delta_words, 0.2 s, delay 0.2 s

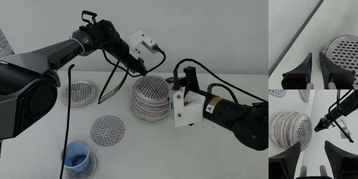R 121 329 326, -50 38 78, -20 -93 32, 60. L 35 371 475, 54 77 33, 53 0 -85, 16. Camera 496, 2 71 70, 100 -3 0

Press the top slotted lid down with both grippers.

R right 1 down 5 tipright 1 open 1 L right 4 up 15 near 16 tipaway 0 open 1
